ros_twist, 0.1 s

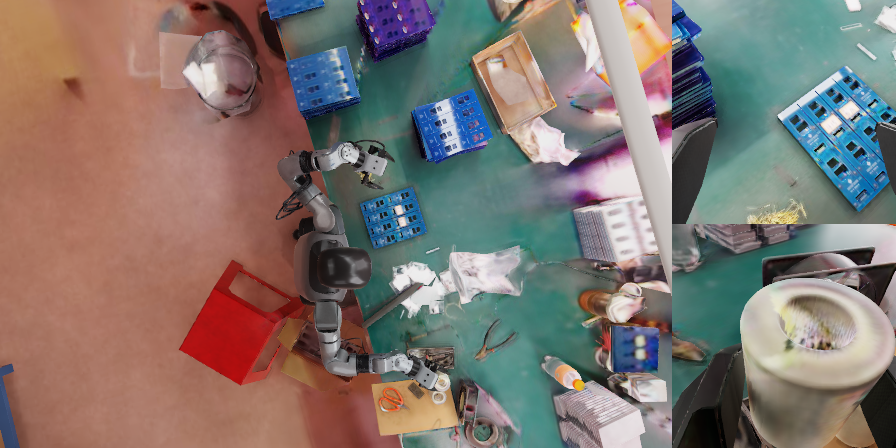R 368 -350 121, 87 -39 -30, -41 -91 0, 50. L 152 283 238, 75 -28 -59, -35 -94 1, 82. Camera 84 116 2019, -4 1 -100, 100 5 -4

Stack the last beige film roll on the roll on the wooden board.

right_twist: {linear: {x: 0.000, y: -0.011, z: -0.004}, angular: {x: 0.00, y: 0.00, z: 0.00}}
right_gripper: {position: 0.008}
left_twist: {linear: {x: 0.000, y: 0.000, z: 0.000}, angular: {x: 0.00, y: 0.00, z: 0.00}}
left_gripper: {position: 0.082}
